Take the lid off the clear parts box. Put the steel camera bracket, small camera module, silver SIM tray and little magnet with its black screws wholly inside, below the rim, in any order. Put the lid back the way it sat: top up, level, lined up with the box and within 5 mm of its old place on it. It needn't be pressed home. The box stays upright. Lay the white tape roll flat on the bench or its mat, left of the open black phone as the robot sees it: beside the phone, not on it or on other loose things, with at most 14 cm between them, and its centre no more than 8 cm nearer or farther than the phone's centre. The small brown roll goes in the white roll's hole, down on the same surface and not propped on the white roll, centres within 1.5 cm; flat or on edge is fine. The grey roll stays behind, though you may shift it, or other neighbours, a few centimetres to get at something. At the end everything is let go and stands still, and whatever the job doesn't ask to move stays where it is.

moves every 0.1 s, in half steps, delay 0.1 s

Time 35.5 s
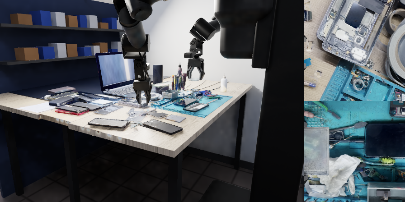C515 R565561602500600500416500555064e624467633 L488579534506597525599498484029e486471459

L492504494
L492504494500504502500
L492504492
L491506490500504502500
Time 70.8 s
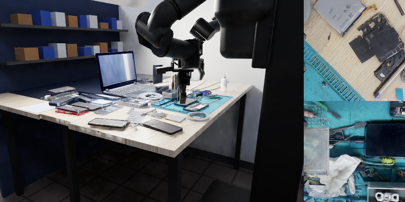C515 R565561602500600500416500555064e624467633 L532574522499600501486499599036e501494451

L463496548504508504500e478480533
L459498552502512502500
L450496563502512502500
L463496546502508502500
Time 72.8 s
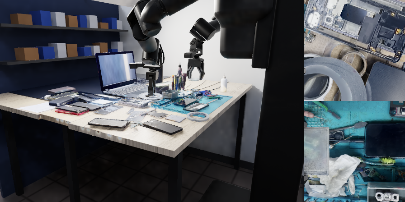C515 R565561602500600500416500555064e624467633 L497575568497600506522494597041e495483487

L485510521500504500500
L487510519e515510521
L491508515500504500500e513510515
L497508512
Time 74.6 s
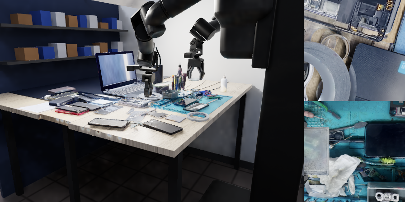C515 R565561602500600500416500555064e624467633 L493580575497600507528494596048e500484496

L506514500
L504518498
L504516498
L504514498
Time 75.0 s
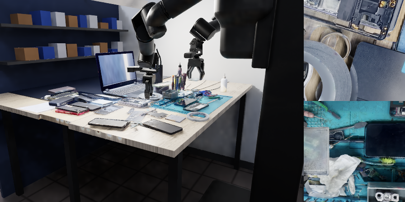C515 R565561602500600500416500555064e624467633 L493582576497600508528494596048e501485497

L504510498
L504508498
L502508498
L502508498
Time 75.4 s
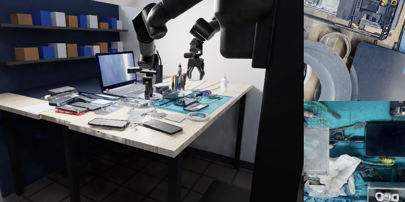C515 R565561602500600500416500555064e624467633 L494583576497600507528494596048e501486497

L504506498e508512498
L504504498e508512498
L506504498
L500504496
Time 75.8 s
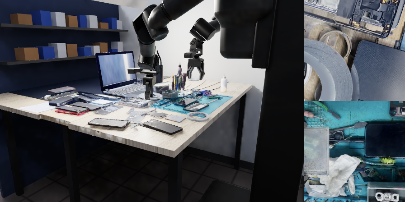C515 R565561602500600500416500555064e624467633 L494584576497600508528494596048e502487497

hold
hold
hold
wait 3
L500500500500500500473
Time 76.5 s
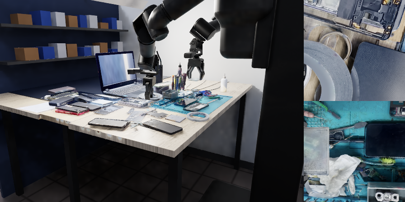C515 R565561602500600500416500555064e624467633 L494584575497600507528494596048e502487497

L500500500500500500473
L500500500500500500481
L500500500500500500490
L500500500500500500491
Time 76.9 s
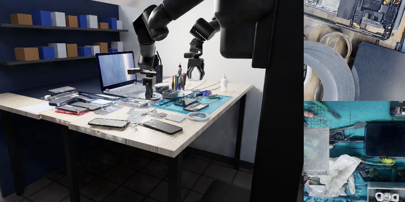C515 R565561602500600500416500555064e624467633 L494584575497600507528494596031e502487497

L500500500500500500491
L500494500
L500490500
L500490502
L500494504
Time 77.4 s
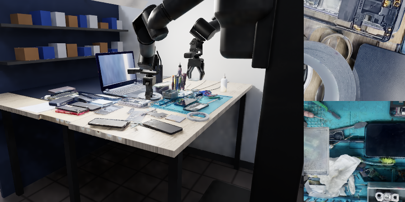C515 R565561602500600500416500555064e624467633 L494584575497600507528494596031e502487497

L500496504
L500496504
L500496504
L500496504
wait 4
L507498512
L511498521
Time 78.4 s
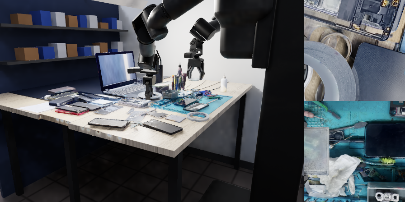C515 R565561602500600500416500555064e624467633 L494583575497600507528494596031e502487497

L511496523
L507498518
L505498512
L505498510
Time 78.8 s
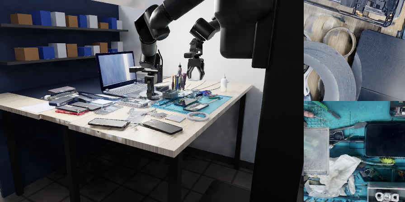C515 R565561602500600500416500555064e624467633 L496582579497600507528494596031e504487500

L505502510
L505506510
L507508510
L506506506
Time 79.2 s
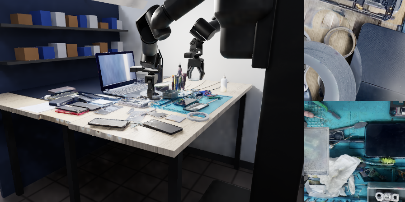C515 R565561602500600500416500555064e624467633 L497582582497600508527494596031e505487503

L504506500498500500514
L502506496498500500511
L502504496498500500508
L502504496
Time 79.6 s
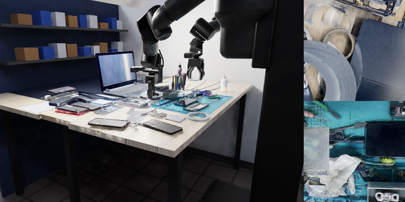C515 R565561602500600500416500555064e624467633 L497583583497600507527494596040e506487504

L502504496
L502504496
hold
hold
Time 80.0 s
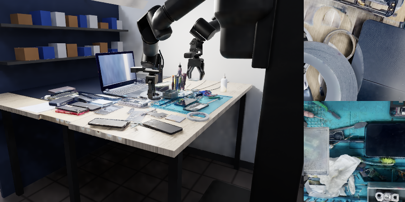C515 R565561602500600500416500555064e624467633 L497583582497600507527494596041e506487504

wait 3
L494480500502502500500
L490458499502504500500
L468464500502518506500
L450484501505532512500
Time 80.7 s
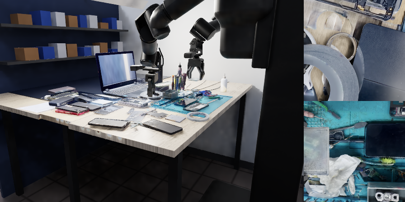C515 R565561602500600500416500555064e624467633 L497579581497600507531494595041e504485502

L444496495505532514474
L452496497503526512474
L462498496501520510482
L474496501500512506500e502498504
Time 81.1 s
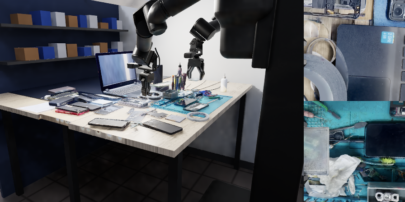C515 R565561602500600500416500555064e624467633 L488579580492599511551495586017e502481503

L482496501502512504500e502502502
L486500503504510502500
L484502499502510504500
L482498499500508504500
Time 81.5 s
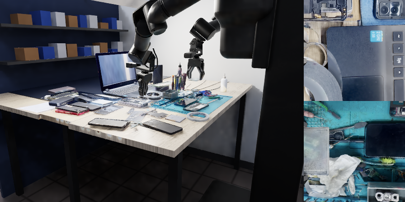C515 R565561602500600500416500555064e624467633 L484579580490599513558496581016e502481503

L486496501500508504500
L484496503502510504500
L486498503502510504500
L488496501
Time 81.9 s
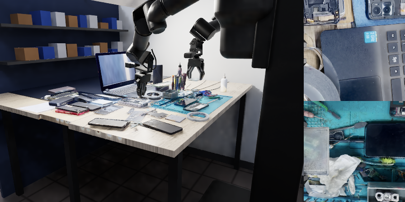C515 R565561602500600500416500555064e624467633 L482579579488598514563497577016e502480504

L496496502
L498498504
L498498502
L498498502
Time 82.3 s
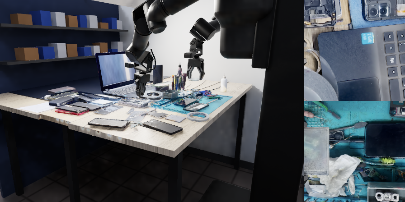C515 R565561602500600500416500555064e624467633 L481579579488598514564497577016e502479504

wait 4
L498504502
L496508506
L496510506
L500508504
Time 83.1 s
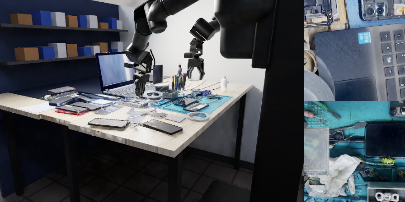C515 R565561602500600500416500555064e624467633 L480580581487598515564497576016e503479506

L502510500
L502514498
L502514498
L504514498
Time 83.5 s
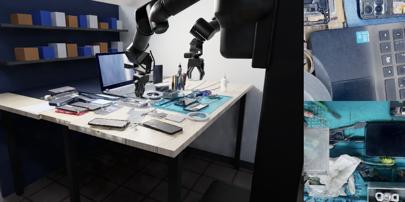C515 R565561602500600500416500555064e624467633 L479581581487598515564497576016e505480508

L504514498
L504516498
L504514500
L508510502
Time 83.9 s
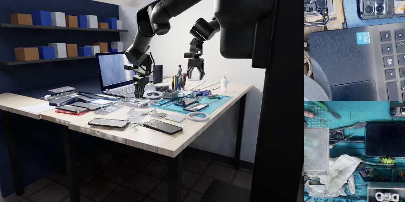C515 R565561602500600500416500555064e624467633 L479583581486598515565498576016e506481508

L508506502
L504504500
L502504500
L502504500
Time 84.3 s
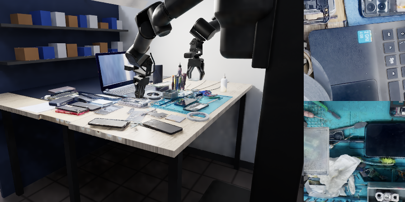C515 R565561602500600500416500555064e624467633 L479584581487598515565497576016e507483508

L502504500
L500500500500500500500
L500500500
hold
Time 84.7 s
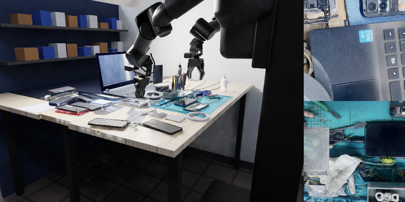C515 R565561602500600500416500555064e624467633 L480584581487598515564497577016e507483508

hold
hold
hold
hold
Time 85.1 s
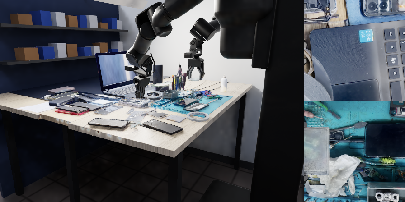C515 R565561602500600500416500555064e624467633 L480584581487598515564497577016e507483508

hold
hold
L500500500500500500490
L500500500500500500490
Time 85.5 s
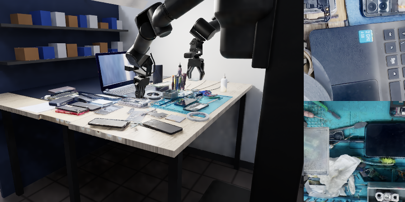C515 R565561602500600500416500555064e624467633 L480584581487598515564497577014e507483508

L500500500500500500495
hold
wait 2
L495500490500488500490
L493500480500476500490
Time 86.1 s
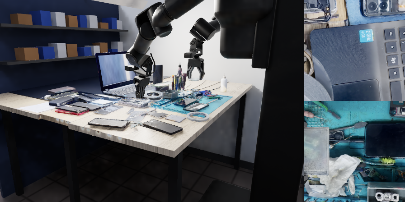C515 R565561602500600500416500555064e624467633 L480584580487598515563497577011e507484507

L493500474500474498490
L495500478500476498490
L499498488502484500490
L502498494502492500490
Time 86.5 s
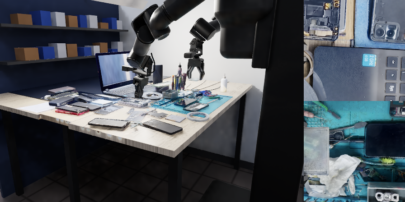C515 R565561602500600500416500555064e624467633 L478584576484598512549497587010e504486500

L502490494
L502482494
L502460496
L502440496
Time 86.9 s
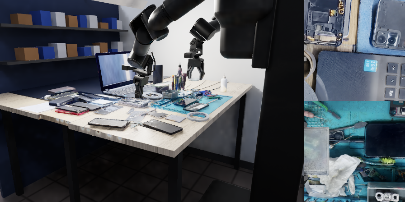C515 R565561602500600500416500555064e624467633 L478582574484598512547497588010e502487496

L498456502
L496482502
hold
hold
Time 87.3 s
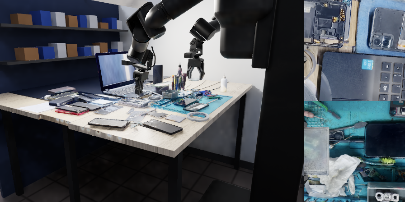C515 R565561602500600500416500555064e624467633 L478575574484598512547497588010e498486492

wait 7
L496504496
L492510492
L485512489
L485512485
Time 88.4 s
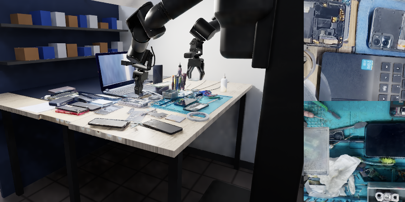C515 R565561602500600500416500555064e624467633 L478576574484598513547496588010e498485492

L489506489
L489504491
L489504491
L489504491
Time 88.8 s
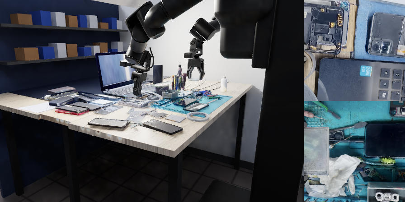C515 R565561602500600500416500555064e624467633 L476577572484598513547496588010e498485491

L487502489
L487500489
L487500491
L494500494
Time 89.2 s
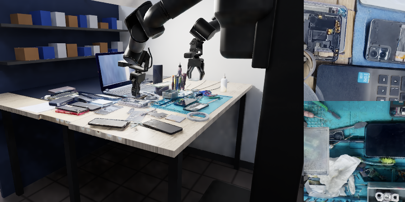C515 R565561602500600500416500555064e624467633 L474577570484598512547496588010e497485490

hold
hold
hold
hold
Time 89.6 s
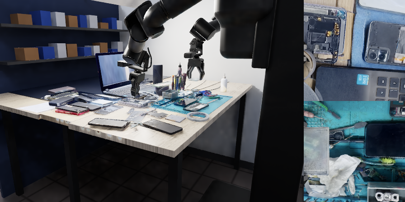C515 R565561602500600500416500555064e624467633 L473577570484598512547497588010e497485490

L504502504
L508502508
L511502511
L506502506
L506502506
L508502508
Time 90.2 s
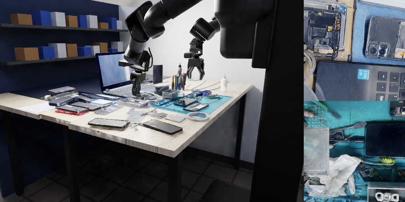C515 R565561602500600500416500555064e624467633 L474577571484598513547496588010e498485491

L513504509
L508504506
L508504504
L510504507
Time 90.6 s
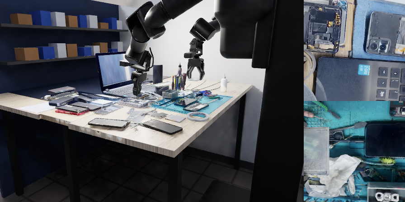C515 R565561602500600500416500555064e624467633 L476577573484598513547496588010e498485492

L513504509
L510504505
L508508504
L508510506
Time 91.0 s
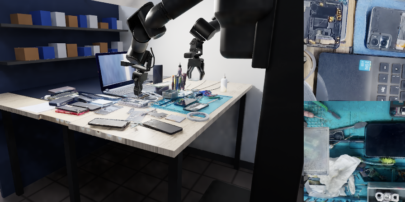C515 R565561602500600500416500555064e624467633 L477577575483598513547497588010e499485494

L510512507
L506514506
L504516502
L504516500
